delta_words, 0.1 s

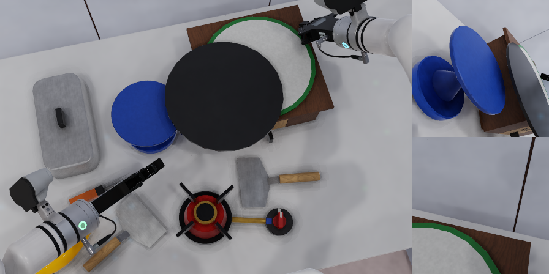R 197 897 547, -35 77 54, 84 1 54, 0. L -102 891 246, 64 44 63, 54 -84 5, 51. Camera 1024, 0 94 33, 100 0 0

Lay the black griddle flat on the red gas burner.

R tipaway 0 L right 20 up 5 away 12 tipnear 1 ccw 6 tipright 9 open 1
